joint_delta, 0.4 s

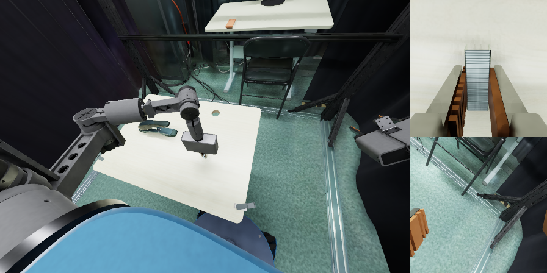R joints 5 36 -99 31 34 25, 641 -282 190, 84 25 -48, 50 -71 50, 68. L joints -5 62 -84 100 -83 112, 407 230 36, -1 0 -100, 20 -98 0, 10. Base. Head 27 60. Camera 185 26 624, 44 34 -83, 42 -90 -15

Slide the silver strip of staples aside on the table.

L501493490501500533490 B500500500 E500499
